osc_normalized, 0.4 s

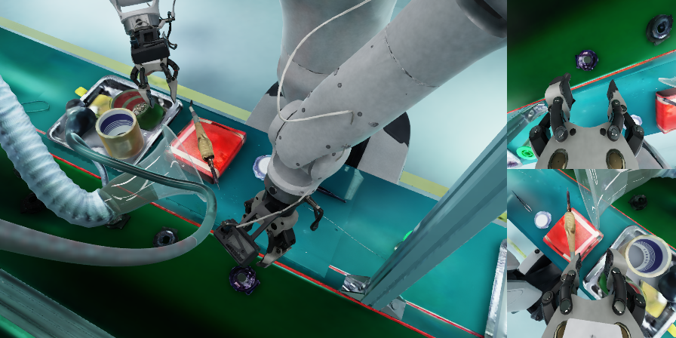R 231 -258 114, 54 52 -66, 65 -76 -7, 43. L 422 62 77, 39 -15 -91, -37 -93 -1, 62. Camera 659 176 736, -49 -24 -84, -45 89 0

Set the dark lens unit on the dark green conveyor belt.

[0.000, 0.000, 0.000, 0.000, 0.000, 0.000, 0.28, -0.090, 0.011, 0.064, -0.033, -0.079, -0.010, -0.04]
